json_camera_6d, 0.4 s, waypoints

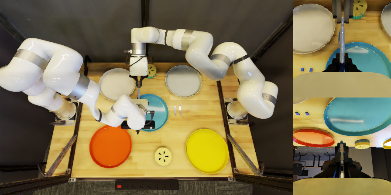R -43 -68 925, 0 96 27, 100 0 1, 4. L -45 17 942, -1 -28 96, 100 0 1, 10. Camera 1015, 0 -37 -93
{"right": {"position": [-0.043, -0.068, 0.925], "rotation": [-0.012, -0.275, 0.961, 1.000, -0.002, 0.012], "gripper": 0.004}, "left": {"position": [-0.045, 0.017, 0.942], "rotation": [0.003, -0.961, -0.277, 1.000, 0.001, 0.011], "gripper": 0.010}}

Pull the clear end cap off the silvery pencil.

{"right": {"position": [-0.043, -0.071, 0.925], "rotation": [-0.011, -0.276, 0.961, 1.000, 0.000, 0.011], "gripper": 0.000}, "left": {"position": [-0.045, 0.017, 0.942], "rotation": [0.004, -0.961, -0.277, 1.000, 0.001, 0.012], "gripper": 0.004}}
